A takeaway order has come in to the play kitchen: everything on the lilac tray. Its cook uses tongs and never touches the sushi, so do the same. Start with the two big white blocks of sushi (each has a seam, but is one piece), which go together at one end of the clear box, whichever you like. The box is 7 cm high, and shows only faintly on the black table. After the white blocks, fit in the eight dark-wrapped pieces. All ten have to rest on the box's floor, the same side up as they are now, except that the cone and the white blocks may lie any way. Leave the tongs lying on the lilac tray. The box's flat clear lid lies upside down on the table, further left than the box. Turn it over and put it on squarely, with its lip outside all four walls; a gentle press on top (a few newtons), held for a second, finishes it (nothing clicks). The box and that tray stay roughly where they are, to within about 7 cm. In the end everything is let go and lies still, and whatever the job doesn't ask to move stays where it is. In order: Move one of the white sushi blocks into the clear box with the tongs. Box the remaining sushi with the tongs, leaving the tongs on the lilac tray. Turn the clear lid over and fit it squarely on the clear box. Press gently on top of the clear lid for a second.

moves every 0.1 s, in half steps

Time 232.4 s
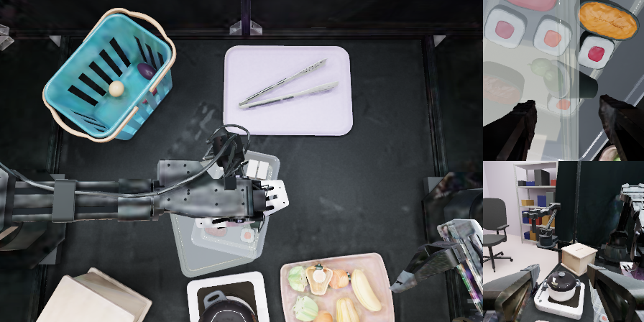C579 R543602221406500465535503406056 L497655254501600499597499523038

L411464483489502470500
L389480488496500465500
L377492488502500462500
L373500487506500463500
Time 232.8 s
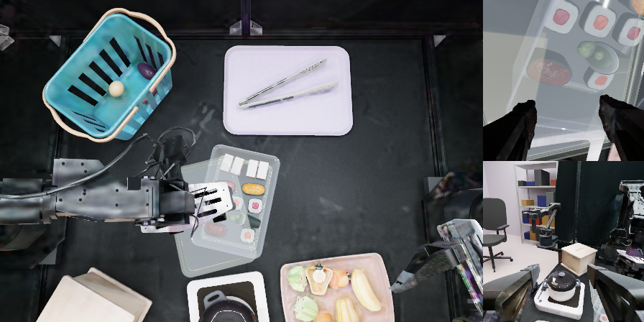C579 R543602221406500465535503406056 L478649251525597496594477523038

L391508485508516454500
L411518486509528447500
L438526491509524441500
L456528496507510440500
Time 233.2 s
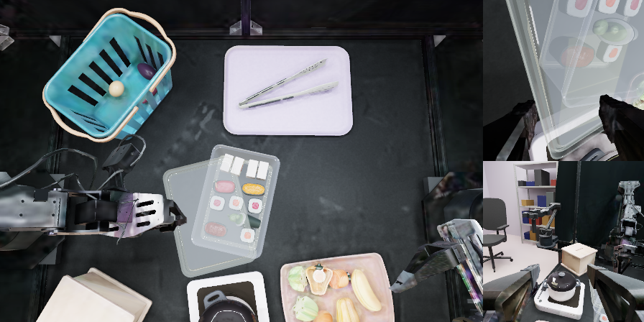C579 R543602221406500465535503406056 L466650249552586496585449511038

L463530497507500440500
L464530495507496440500
L473528498509494444500
L480524498509490450500
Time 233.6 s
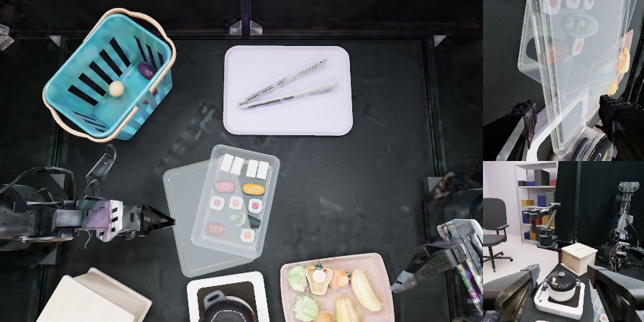C579 R543602221406500465535503406056 L462652248583556500556418511038

L483524501511490457500
L486524504513488458500
L488522508513490458500
L486522507514492459500
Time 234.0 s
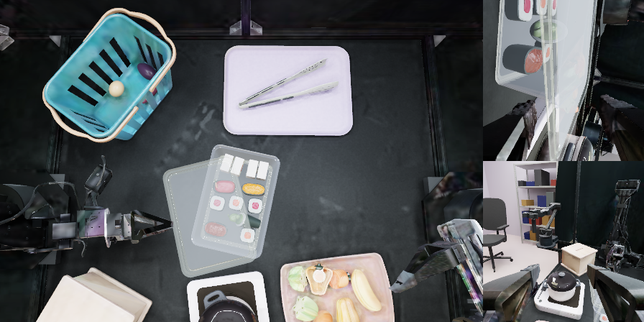C579 R543602221406500465535503406056 L462654248595530508530405510038

L486518507513494467500
L485516505512498474500
L485512505509500487500
L486508507508500497500
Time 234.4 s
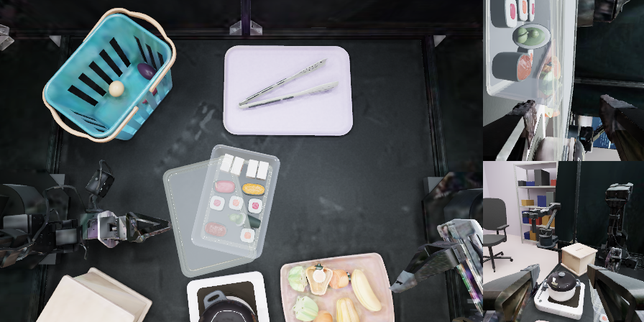C579 R543602221406500465535503406056 L462655248598515510514401507038

L488506505506500502500
L490506505506498502500
L490508505505500504500
L489508504505500504500
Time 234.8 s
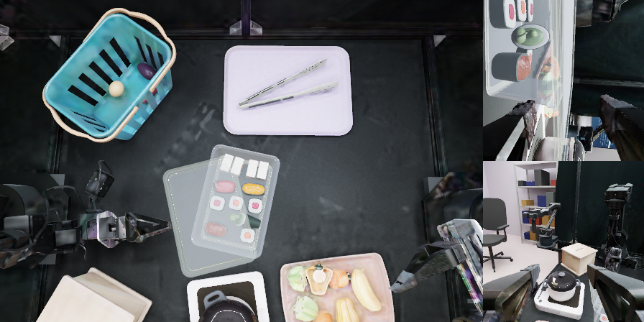C579 R543602221406500465535503406056 L462655248598514511513401506038

L490506505
L492506506
L495504503
L496502502
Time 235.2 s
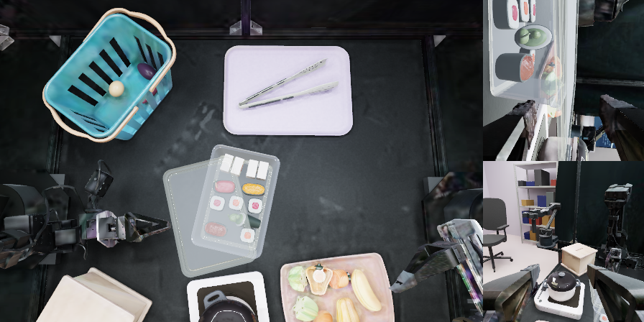C579 R543602221406500465535503406056 L461656248598515511514401505038

L496500502
hold
hold
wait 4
L510500504
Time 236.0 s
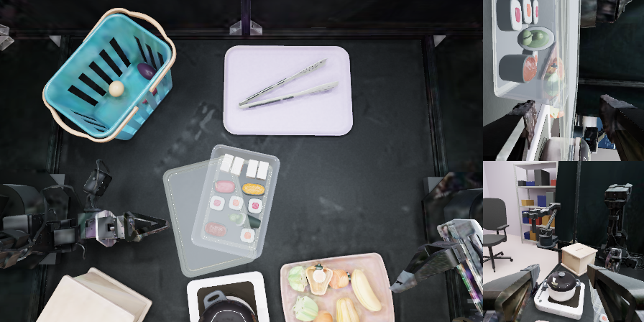C579 R543602221406500465535503406056 L460656248598516511515401505038

L522502508
L529502515
L536502513
L537500509
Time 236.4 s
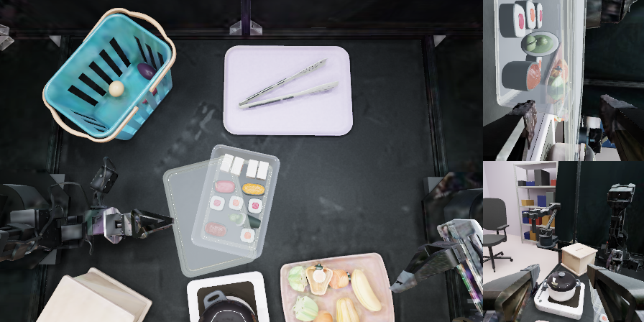C579 R543602221406500465535503406056 L463658249598517510516401504038

L537498506
L527498505
L519496503
L513494503
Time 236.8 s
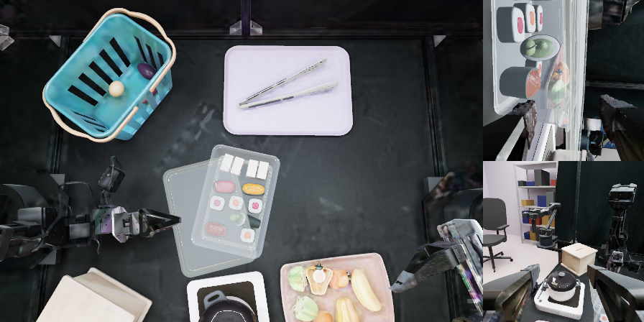C579 R543602221406500465535503406056 L466658250598517510517401504038

L513494503
L510494504
L512494505
L507494504
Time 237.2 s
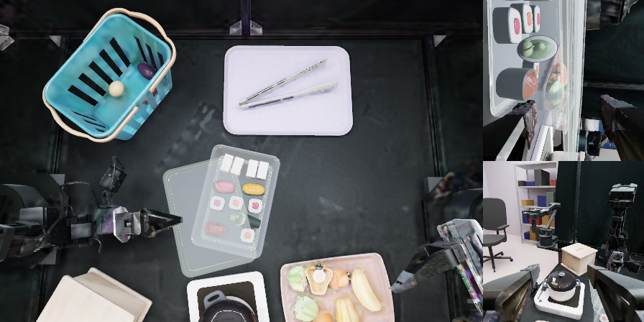C579 R543602221406500465535503406056 L467658250598516510516401505038

L506496502
L503498500
hold
hold
hold
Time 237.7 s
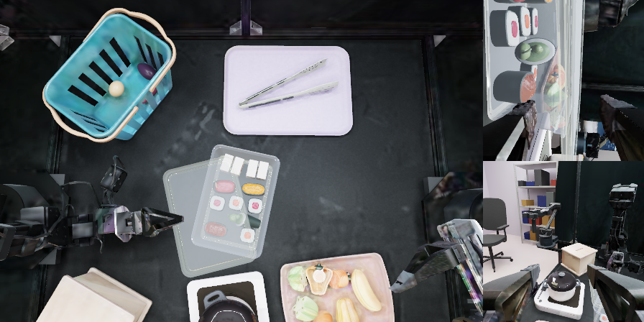C579 R543602221406500465535503406056 L468658250598516511515401505038

L500498500500500500461
L500498500500500500461
L500500500500500500475
L500502500500500500495
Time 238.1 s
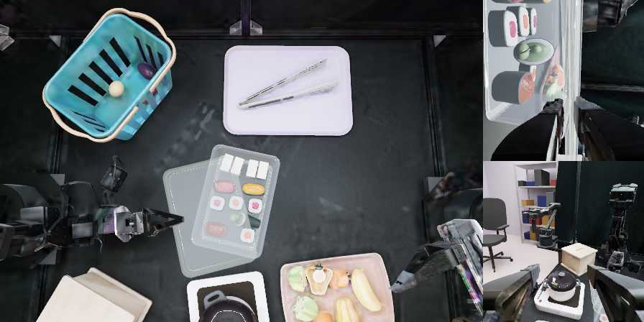C579 R543602221406500465535503406056 L468657250598515511515401505003

hold
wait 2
L500478500
L500452500
L500422503517504502497
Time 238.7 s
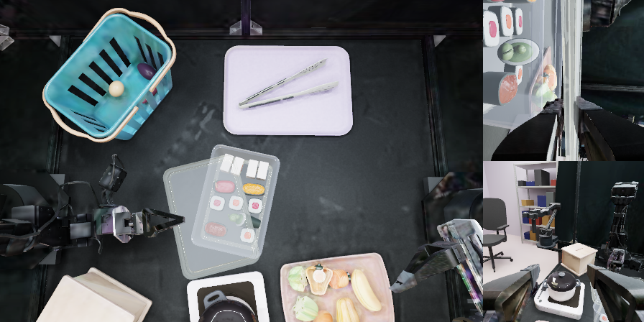C579 R543602221406500465535503406056 L469652250598514511514401503003

L499410504531508504497
L504406511564514506497
L509406514590520507497
L515418516609524505497
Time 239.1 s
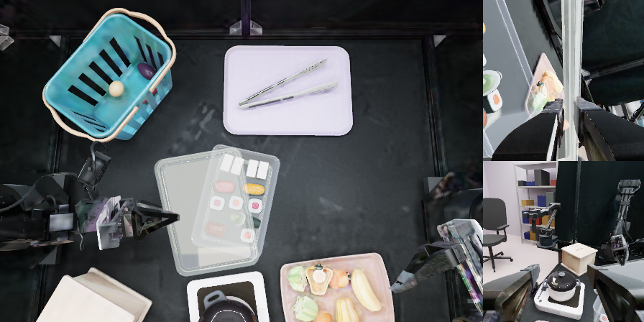C579 R543602221406500465535503406056 L470636252599513508515410458003

L524424513615526502497
L526442512619526501497
L528456511620524499497
L529470512622524495497
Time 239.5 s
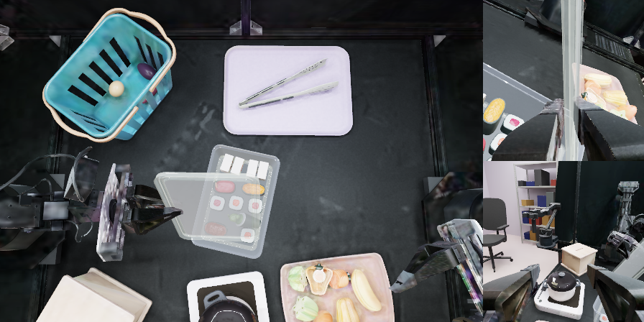C579 R543602221406500465535503406056 L473627254599511503508456411003

L529480512620524493497
L529492515620522491497
L529502515618520489497
L529514512617520488497
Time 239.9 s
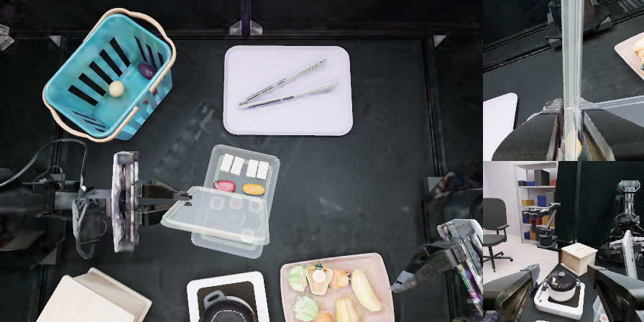C579 R543602221406500465535503406056 L477627256600507495493540409003

L531520514617518485497
L528534514612516484497
L527544515607516484497
L524556515595514485497
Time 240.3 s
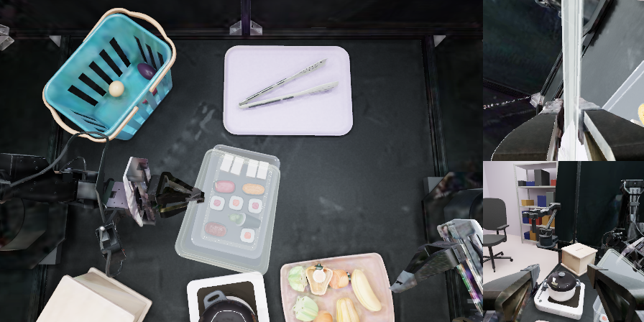C579 R543602221406500465535503406056 L481634258599504488491592461003

L522562514587512483497
L516562509563508486497
L513556506540506490497
L509540505518502495497
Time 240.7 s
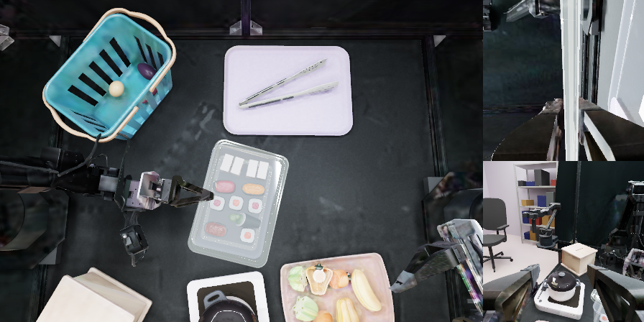C579 R543602221406500465535503406056 L484644259599502484498600499003

L505528504
L503514503
L502506504
hold
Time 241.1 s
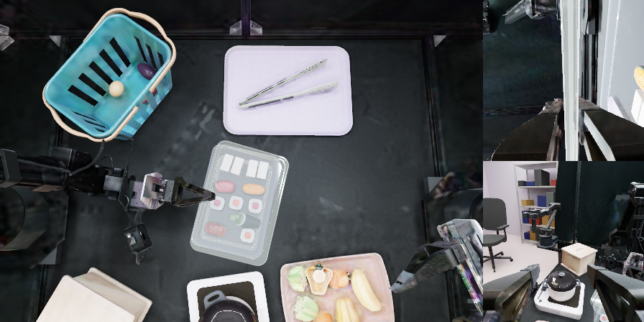C579 R543602221406500465535503406056 L484647259599502484498600501003

hold
hold
hold
hold
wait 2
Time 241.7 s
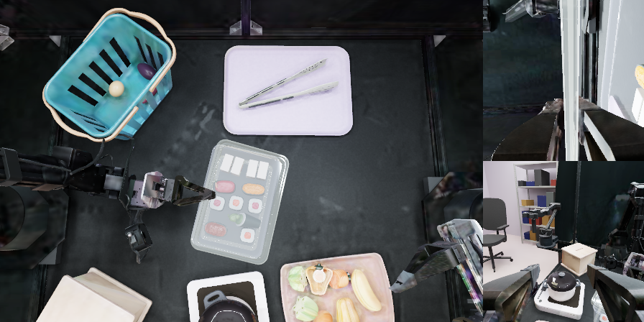C579 R543602221406500465535503406056 L484647260599501484499600500003

hold
L502510501
L503522503500500503497
L503528505
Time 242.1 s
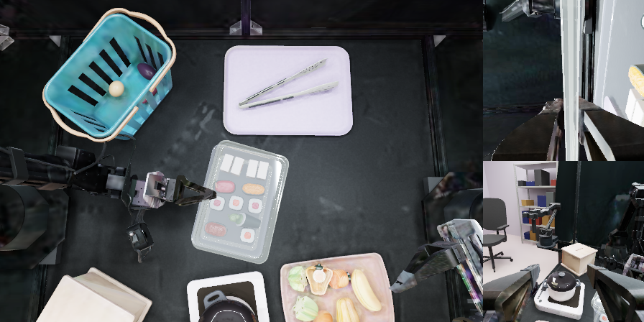C579 R543602221406500465535503406056 L484649260599502484498600499003

L502530504
L500524503
L499522502
L499512502
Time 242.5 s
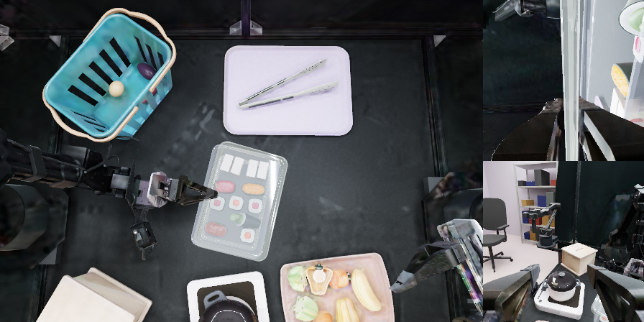C579 R543602221406500465535503406056 L484653261599503484497600499003

L500504500
hold
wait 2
L496506499
L494510500
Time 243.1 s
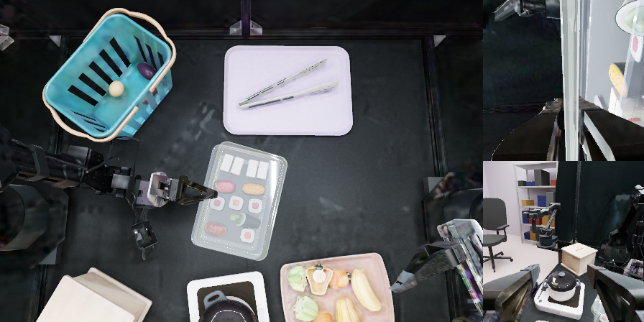C579 R543602221406500465535503406056 L484654261599502484498600500003

L489510501
L483508504
L486506504
L487506502
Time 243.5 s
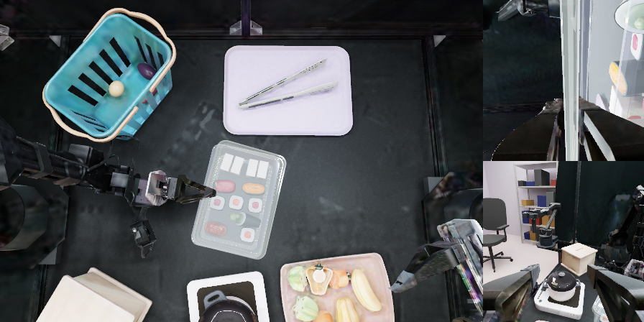C579 R543602221406500465535503406056 L484654261599501484499600500003

L490506499
L491506498
L490506499
L491506498
L493504499
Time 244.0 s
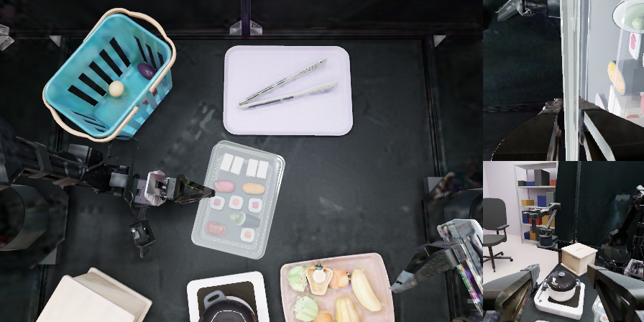C579 R543602221406500465535503406056 L483654261599501484499600500003

L494504500
L496504499
hold
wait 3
L500500500499500502514
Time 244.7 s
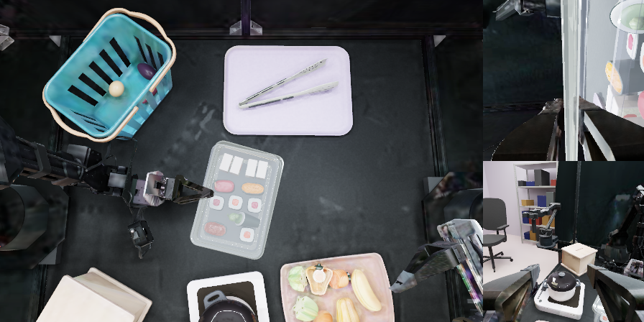C579 R543602221406500465535503406056 L482655261599502484498600500003

L500500500499500502508
L503496500500500500505
hold
hold
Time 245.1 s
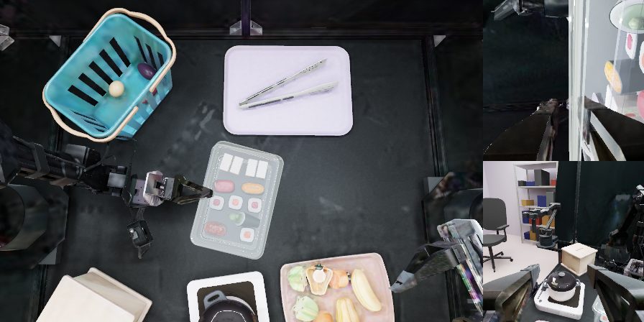C579 R543602221406500465535503406056 L482655261599503484497600500010

hold
L492500501
L480500501
L468500504
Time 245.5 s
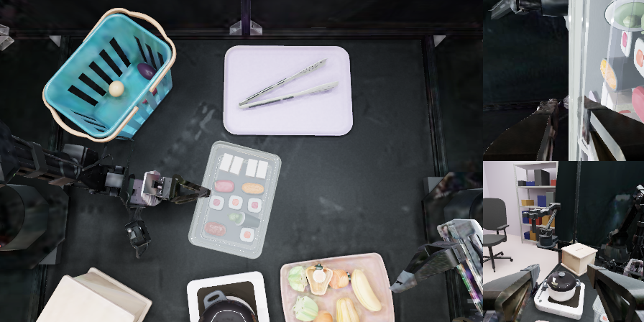C579 R543602221406500465535503406056 L481655261599504485496600499010

L464496505
L462494507
L461492505
L470478503498492506500
